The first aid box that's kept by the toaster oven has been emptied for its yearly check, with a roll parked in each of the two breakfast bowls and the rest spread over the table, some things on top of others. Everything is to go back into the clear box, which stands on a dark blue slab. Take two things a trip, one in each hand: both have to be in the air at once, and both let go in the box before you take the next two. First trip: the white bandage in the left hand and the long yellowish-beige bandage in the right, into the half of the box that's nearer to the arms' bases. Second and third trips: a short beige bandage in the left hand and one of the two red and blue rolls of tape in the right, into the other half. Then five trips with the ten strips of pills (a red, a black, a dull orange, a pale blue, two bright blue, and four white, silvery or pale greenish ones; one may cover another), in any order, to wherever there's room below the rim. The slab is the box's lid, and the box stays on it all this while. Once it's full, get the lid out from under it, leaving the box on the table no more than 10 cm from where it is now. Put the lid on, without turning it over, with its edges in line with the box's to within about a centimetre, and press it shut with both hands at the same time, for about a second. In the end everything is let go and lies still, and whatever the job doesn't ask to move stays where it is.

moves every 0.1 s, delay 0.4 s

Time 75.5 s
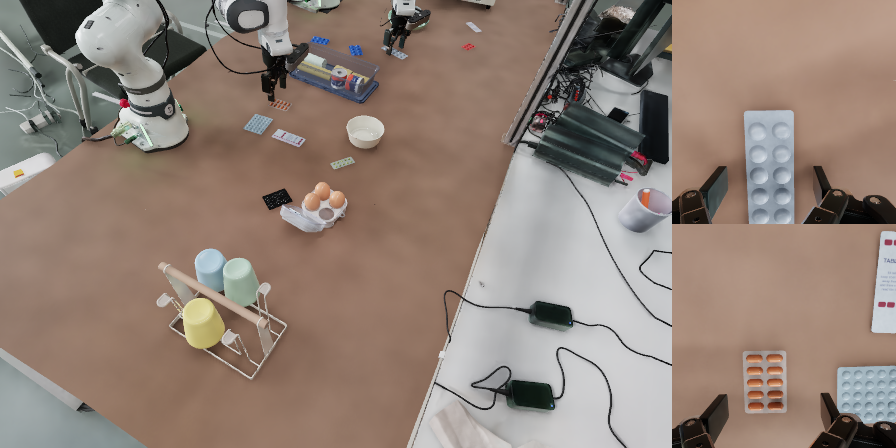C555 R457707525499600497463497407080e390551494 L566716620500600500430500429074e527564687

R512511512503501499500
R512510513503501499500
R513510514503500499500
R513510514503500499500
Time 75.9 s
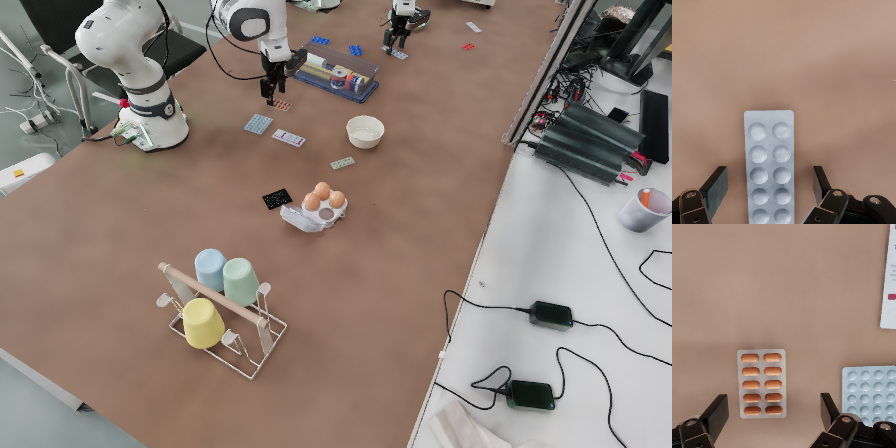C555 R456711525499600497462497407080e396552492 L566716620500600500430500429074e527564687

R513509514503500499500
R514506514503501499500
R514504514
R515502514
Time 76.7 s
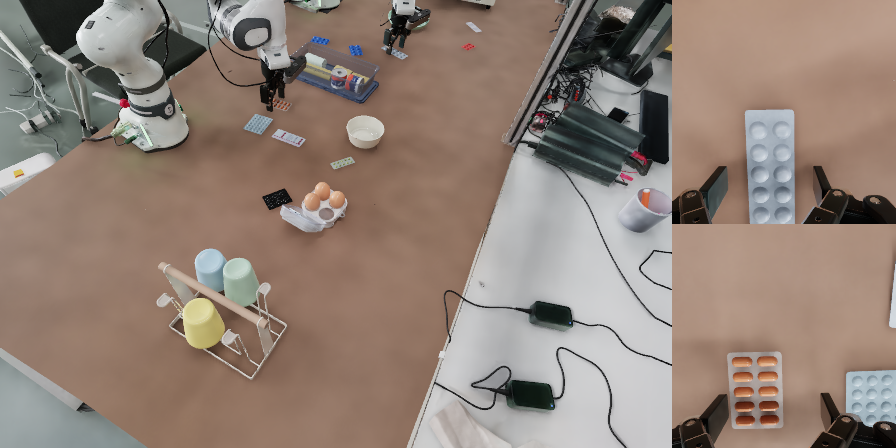C555 R455715525499600498462498408080e402554490 L566716620500600500430500429074e527563688

R504502504
hold
hold
R499498498
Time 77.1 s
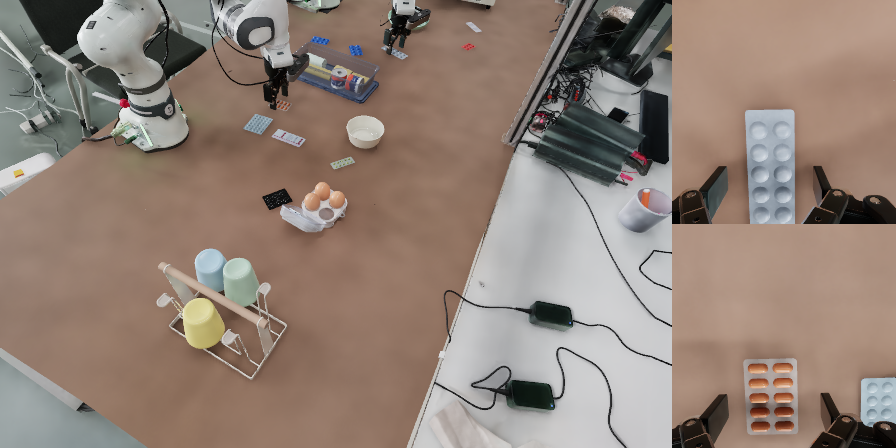C555 R458715527500600499461500408080e404555490 L566716620500600500430500429074e527563688

R499498498
R499498498
R499498498
R499498498
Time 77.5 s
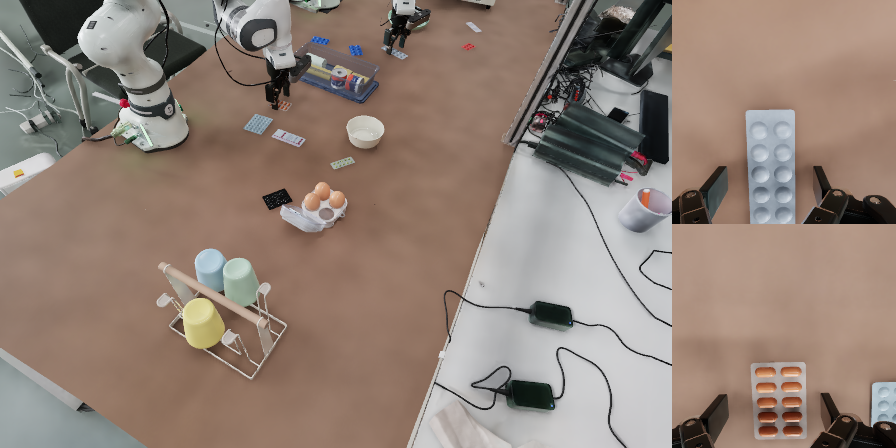C555 R459716528500600500461500408080e406556490 L566716620500600500430500429074e527563688

R499498498
R499498498
R499498498
R499498498
R499498498
R499498498
R499498498
R498499498
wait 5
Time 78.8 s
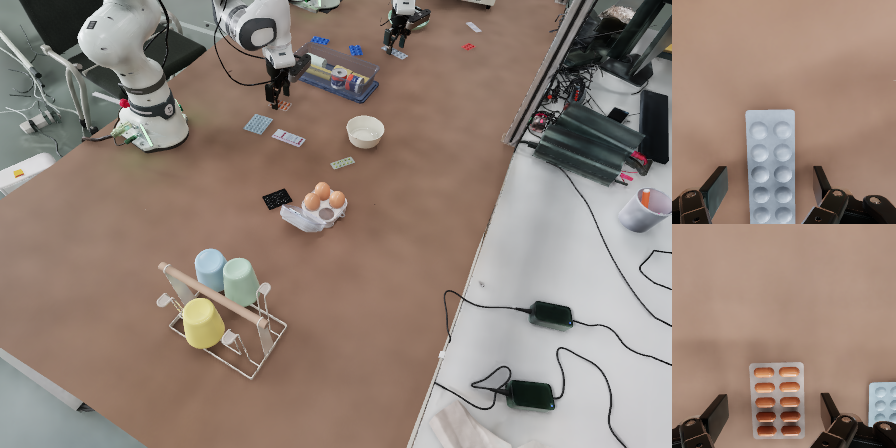C555 R459716528500600500461500408080e405555490 L566716620500600500430500429074e527563688

R501500501
R501499501
R501499501500500500460 L500500500501500500460
R501499500500500500460 L500500500501500500460
R501499500500500500460 L500500500501500500460
R501499500500500500460 L500500499500500500460
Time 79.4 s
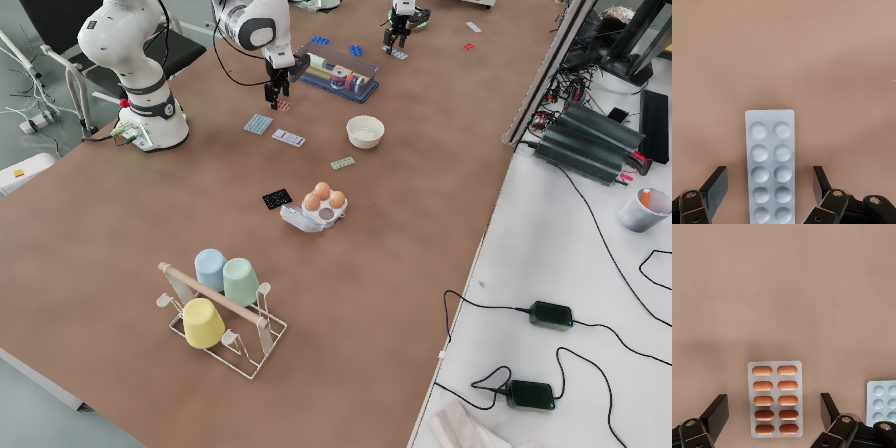C555 R459716528500600500461500408080e405555490 L566716620500600500430500429074e527563688

R501500500500500501460 L501500499500500500460
R498502498500500502463 L501500499500500500461
R498503498500500502478 L501500499500500500461
R498503498500500502492 L501500499500500500461
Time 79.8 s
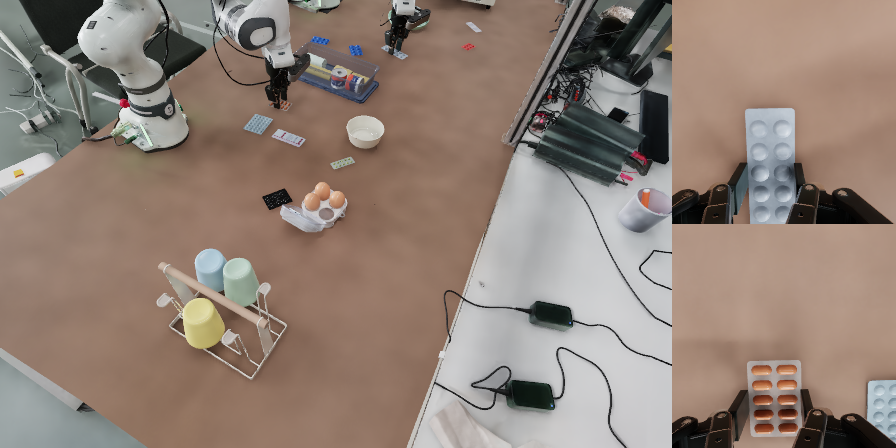C555 R459715528501600500462500408042e405555490 L566716620500600500430500429041e527563688

R498502499
R498502500
R498502501
R499502501
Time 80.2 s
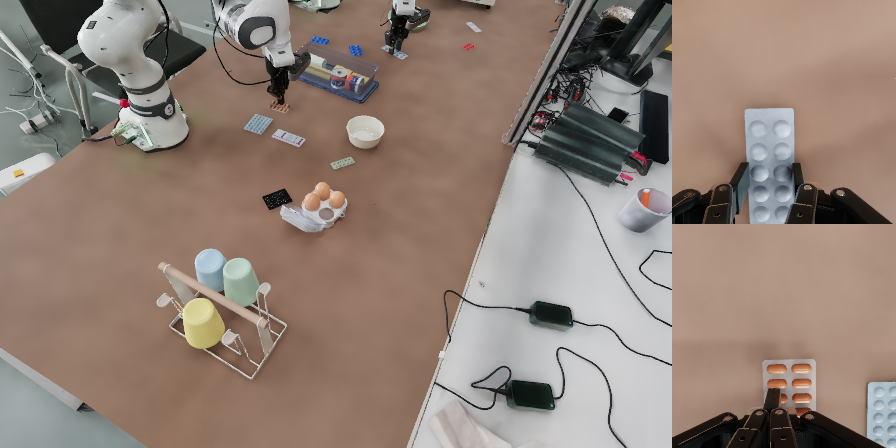C555 R459715528501600500462500408000e404555490 L566716620500600500430500429040e527563688

R499502502
R499502502
R499502502
R499502502
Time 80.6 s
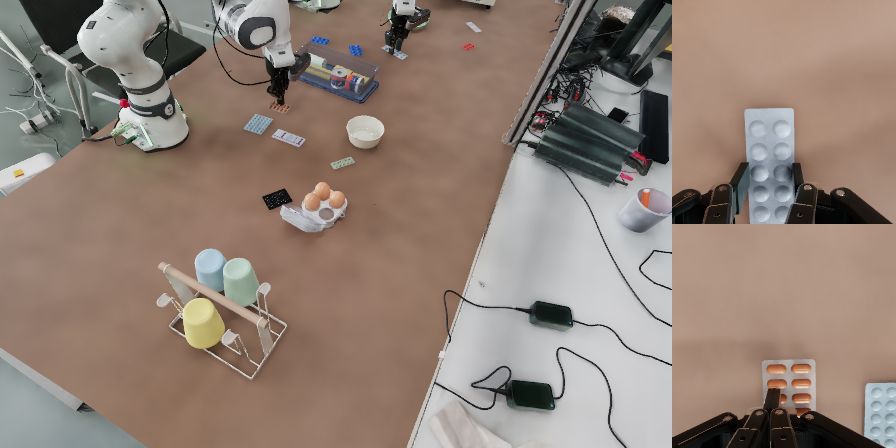C555 R459715528501600500462500407000e404555490 L566716620500600500430500429040e527563688

R499502502
R499502502
R499502502
R499502502
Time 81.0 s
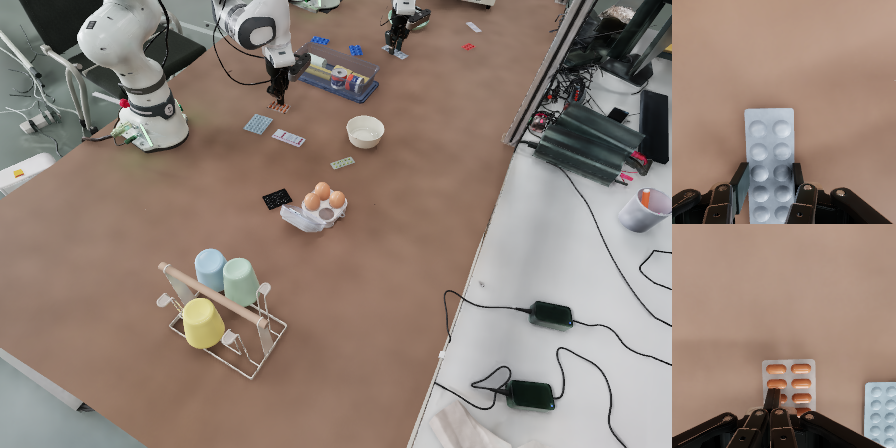C555 R459715528500600500462500408000e404555490 L566716620500600500430500429040e527563688

R499502502
R499502502
R499502502
R499496502
R499490502
R500490501500500500540
R502490500499500499540
R505491498499500497540
R507491498499500497540
R507491497499500497540
R507491497499500497540
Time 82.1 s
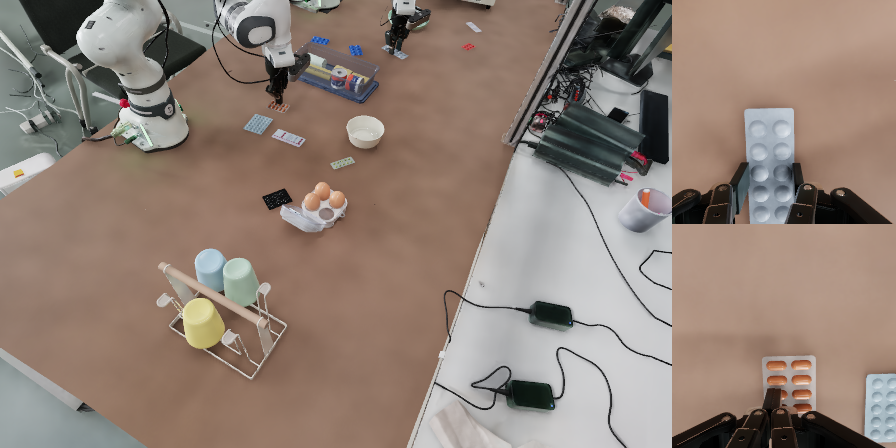C555 R457715529497600501462500408007e404555490 L566716620500600500430500429040e527563688

R506492498499500497530
R504494498499500497519
R501497499499500499507
hold
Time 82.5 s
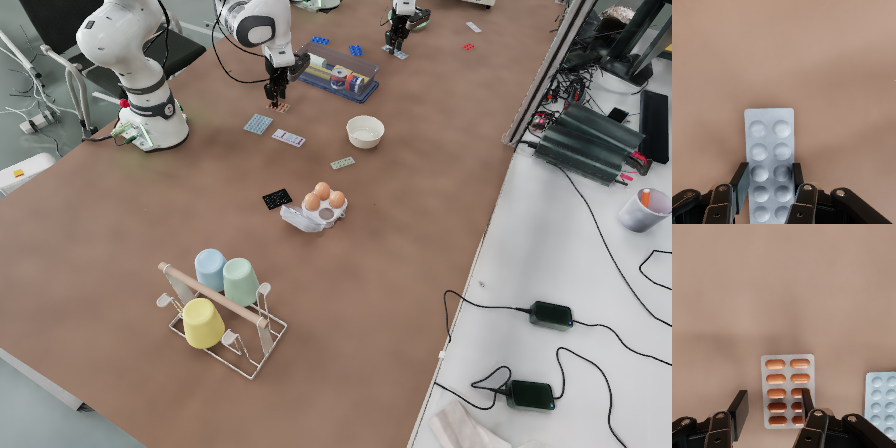C555 R458714528498600501462500408061e403554490 L566716620500600500430500429040e527563688

R497501500
R498502500
R498501501
R499501501
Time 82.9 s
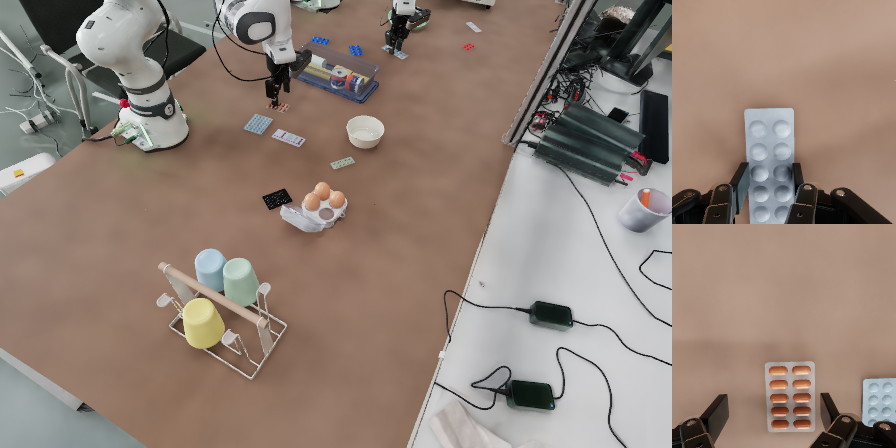C555 R459712528500600500462500408079e401554491 L566716620500600500430500429040e527563688

hold
hold
hold
hold
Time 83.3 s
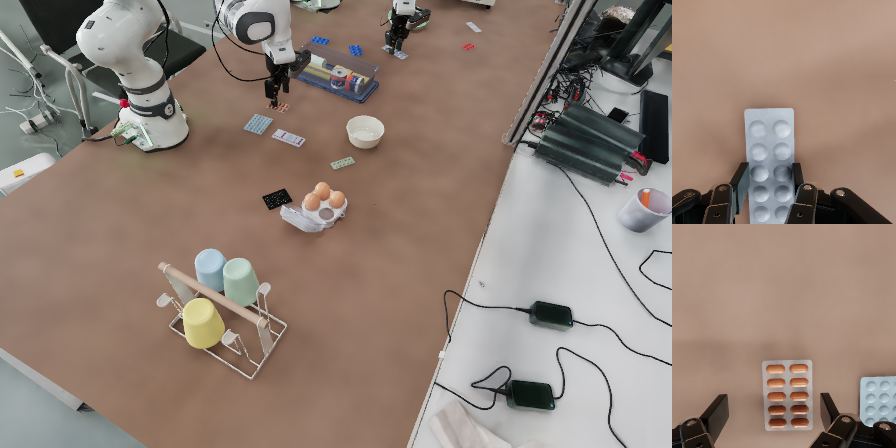C555 R459712528499600500462499408079e401554491 L566716620500600500430500429040e527563688

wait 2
R498504499
R496506496
R495508494
R497507494
R498508494
R498508494501498499500
R498509494
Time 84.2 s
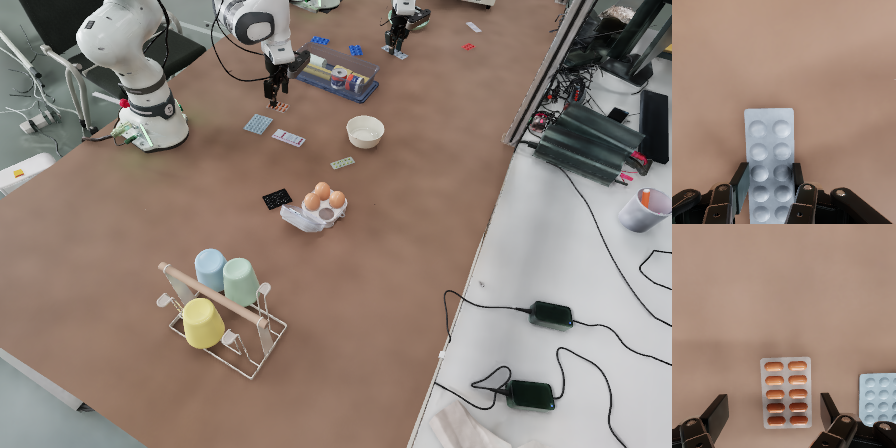C555 R458713528499600499461499408079e401554491 L566716620500600500430500429040e527564688

R497510494
R499509495
R500508498
R501507500
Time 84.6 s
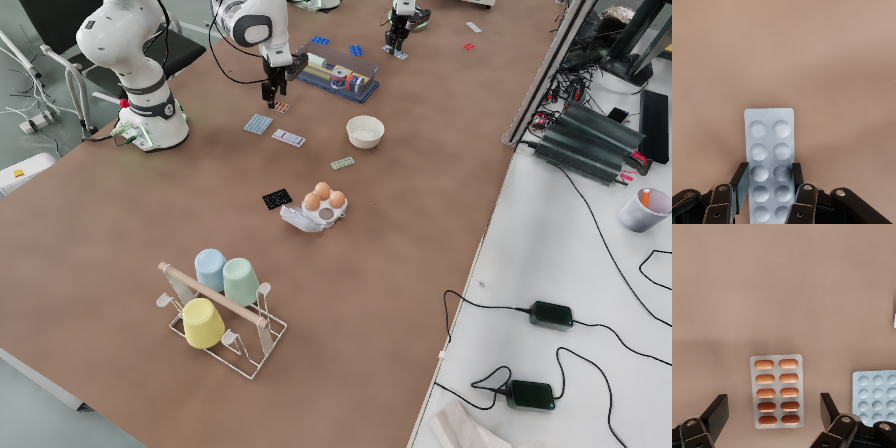C555 R456714526499600499461499408079e401554490 L566716620500600500430500429040e527564688

R501506501
R501506501
R502506501
R501506501
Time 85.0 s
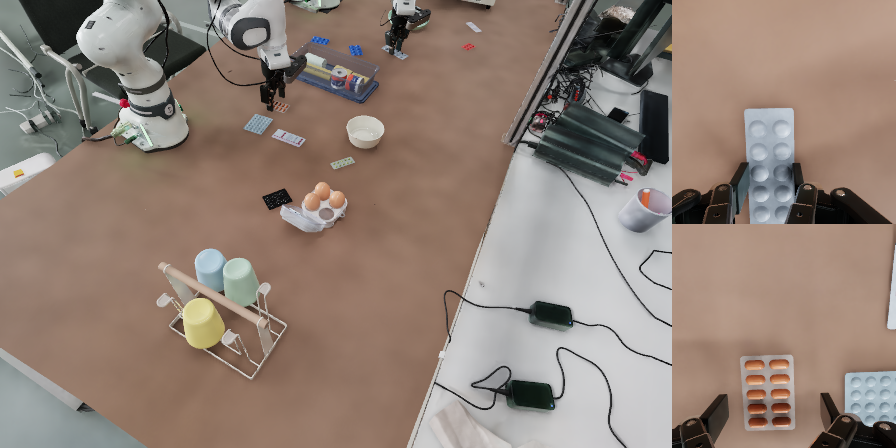C555 R455715524499600499461499408079e401554490 L566716620500600500430500429040e527564688

R501505501
R501503502
R501501502
R502499501
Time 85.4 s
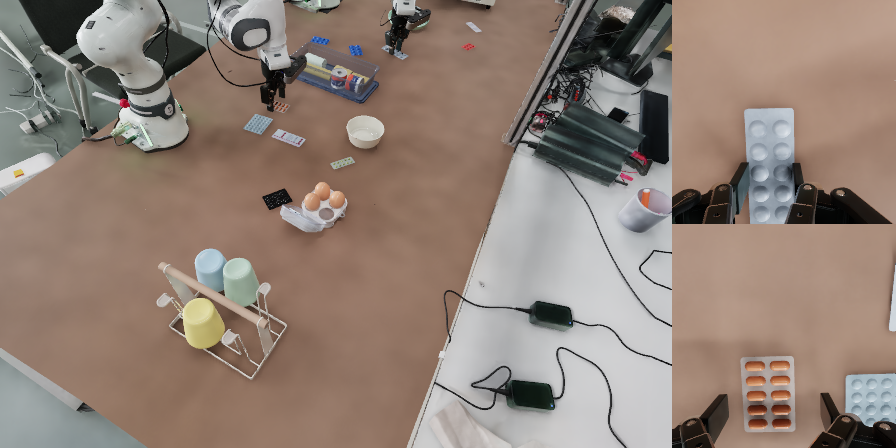C555 R456715524500600499462499407079e402554490 L566716620500600500430500429040e527564688

R503498501
R503498501
R503498500
R501499500
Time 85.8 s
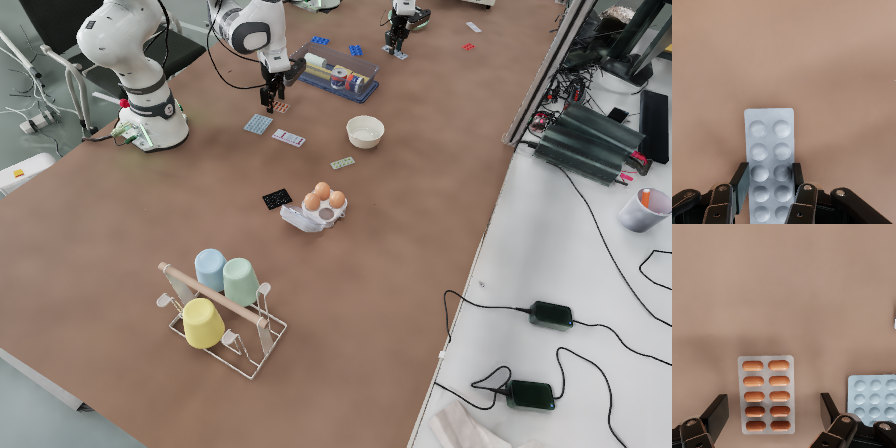C555 R455717524499600500462500407079e404555489 L566716620500600500430500429040e527564688

R500499499
hold
hold
hold
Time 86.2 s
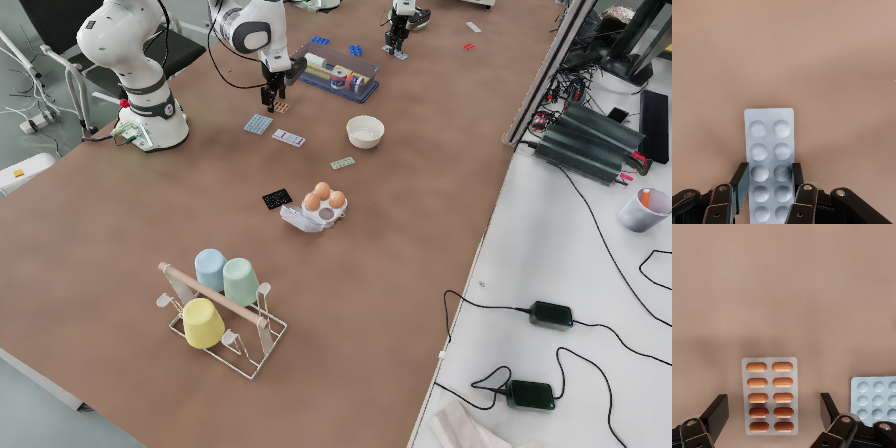C555 R456716525500600501462501407079e404555489 L566716620500600500430500429040e527564688

hold
hold
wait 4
R500499500500500499460
R500499500500500499460
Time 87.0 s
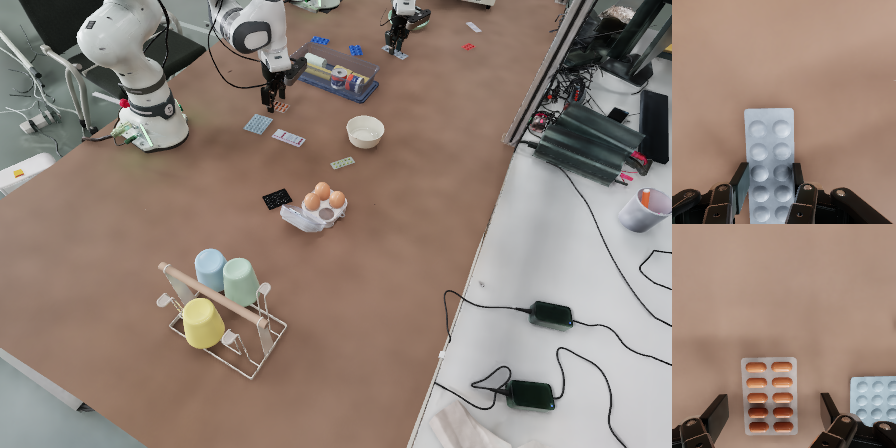C555 R456717525499600500462500407079e404555489 L566716620500600500430500429040e527564688

R500499500500500499460
R500499499500500499460
R500499499500500499460
R500499499500500499460
R500499499500500499460
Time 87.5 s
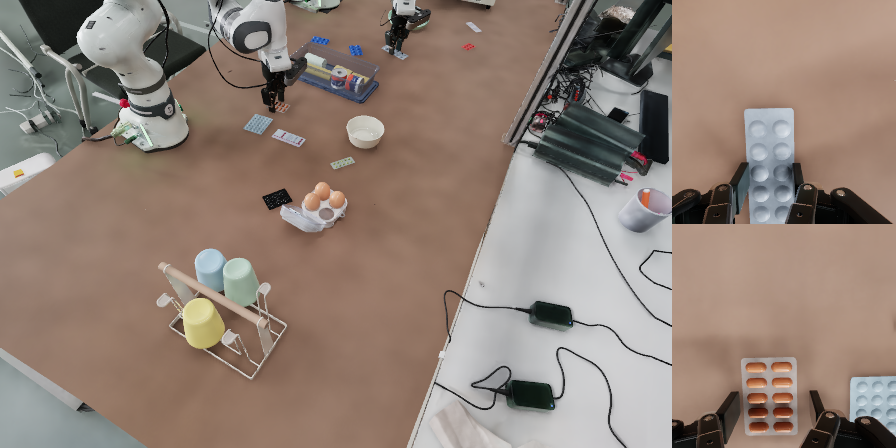C555 R456717525499600500462500407055e404555489 L566716620500600500430500429040e527564688

hold
hold
hold
hold
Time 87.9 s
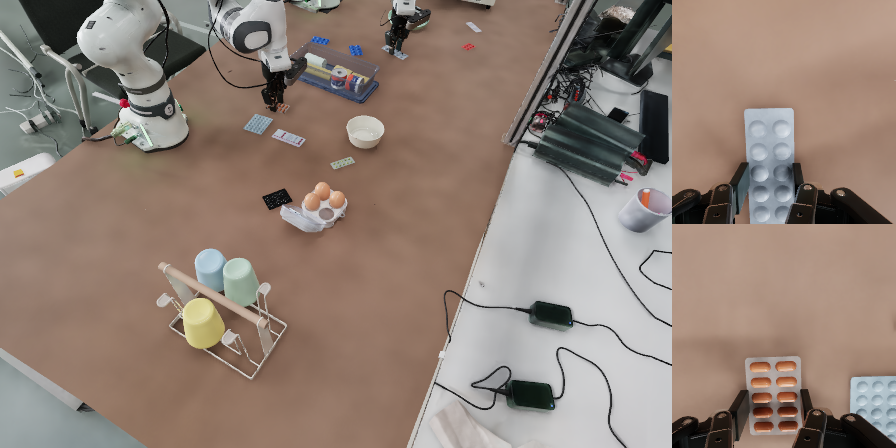C555 R456716525499600500462500407047e404555489 L566716620500600500430500429040e527564688

hold
R498501499
hold
hold
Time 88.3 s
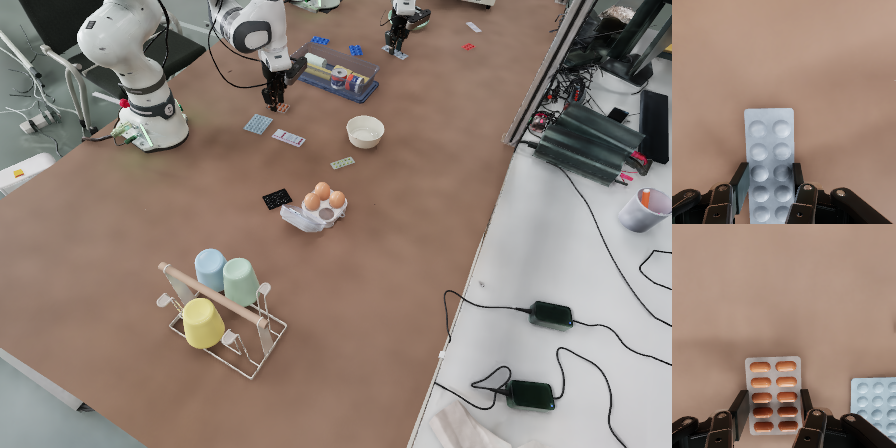C555 R456716525500600500462500407047e403555489 L566716620500600500430500429040e527564688

hold
hold
hold
R501487500500498501490 L500497499
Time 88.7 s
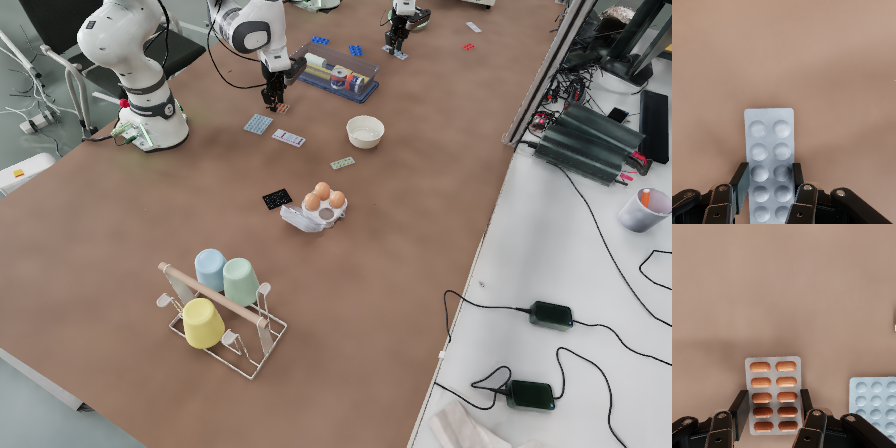C555 R456716525500600500462500407047e403554490 L566716620500600500430500429040e527564688

R501473500500496501490 L500495499
R501462500499488501490 L500491499
R501455498498481500490 L499489500
R502454500498477499490 L498485501
R504455503499476500490 L497482502
R507458511500475501490 L496478503
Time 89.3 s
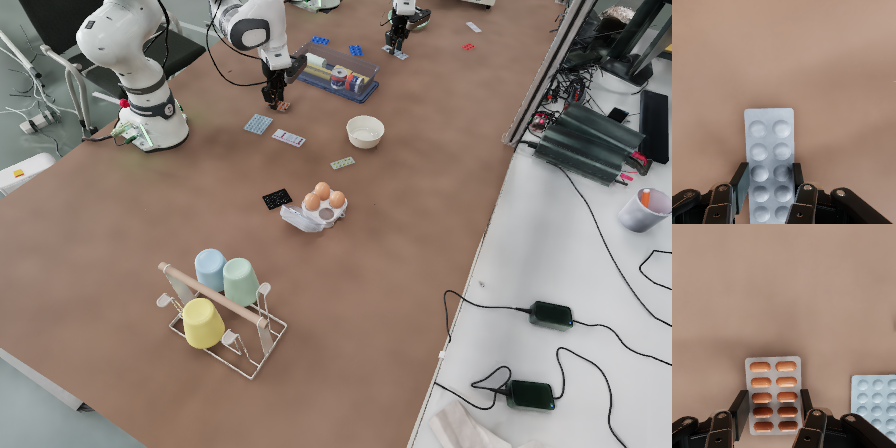C555 R456713526500600502464501407047e399553491 L566716620500600500430500429040e527564688

R510461519501474502490 L495474504501498501490
R516467528502474502490 L494472504501497501490
R520472533503474503490 L494471505501496501490
R523480536503474504490 L494471505501496501490
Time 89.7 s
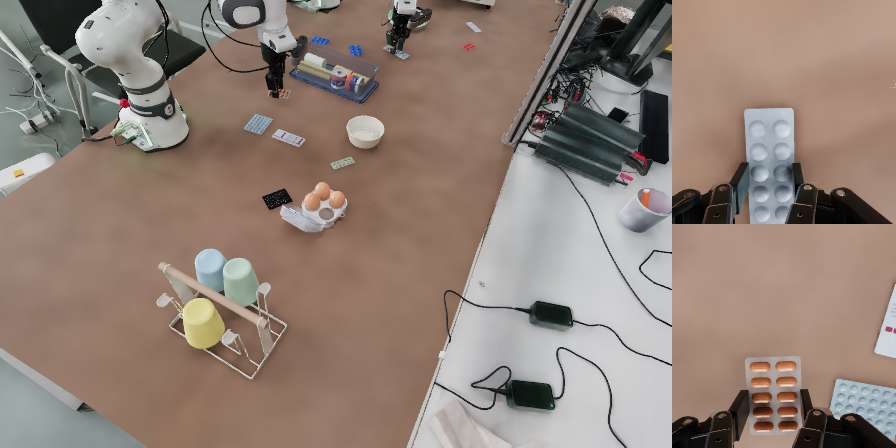C555 R458701524501600499485499401047e383550496 L567714619501600499429500429040e527563688

R525485537503474505490 L493472505501496501490
R528493539502473505490 L492473505501496501490
R529500542503473506490 L492474504501496501490
R529505544503473507490 L491474503501495501490
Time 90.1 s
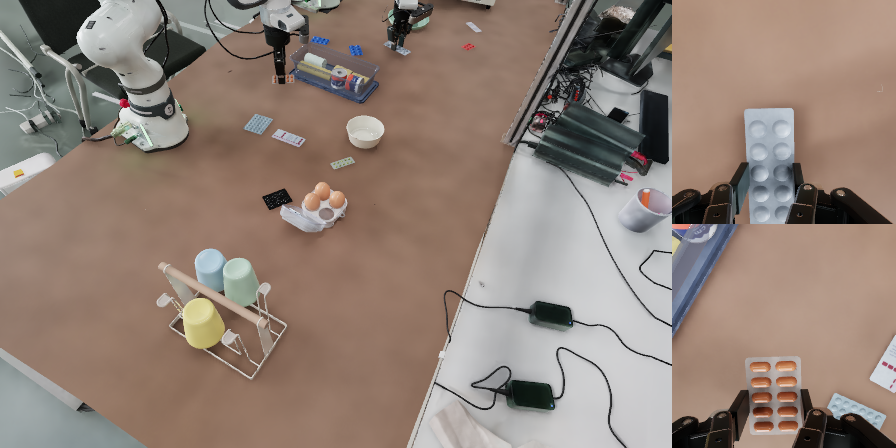C555 R463690530504600497514497401047e377549498 L567709618501600499431500428040e524561690

R530508546503473508490 L490474503501495501490
R530508546503473508490 L490474502501495501490
R531508546504473508490 L489475501501494501490
R531507545504473507490 L488476499501494501490
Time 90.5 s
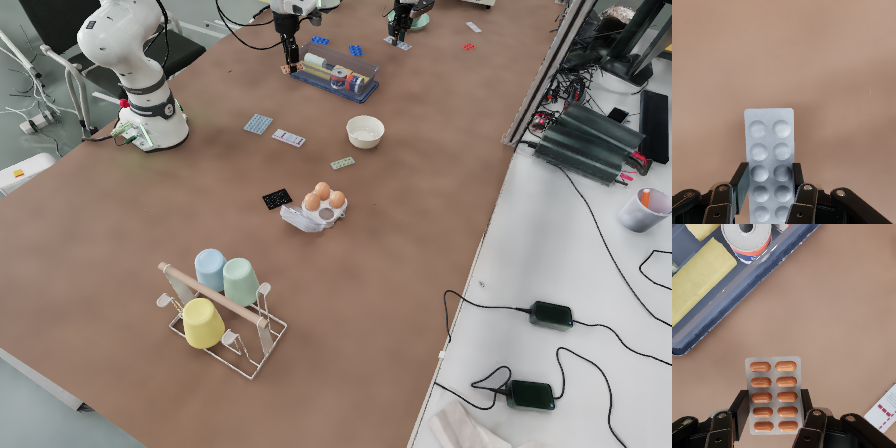C555 R470686536506600496535494407047e381550497 L567704617501600500432500426040e521559692

R532507544503473507490 L487476498501493501490
R532507543503473507490 L486477497501493501490
R532507543502473507490 L486478496501493501490
R534509543502475506490 L485479495501493500490
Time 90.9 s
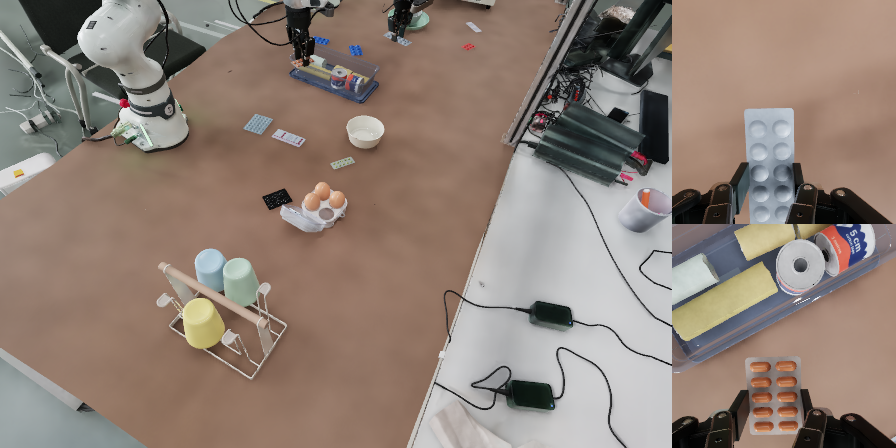C555 R478686546505600497558494419047e394552495 L566699616500600499433500425040e518557693

R536511543502477506490 L484480494501493500490
R534524540503484506490 L483482494501493501490
R532535536503491506490 L484483495501493501490
R525537528502495506490 L486485497501494501490
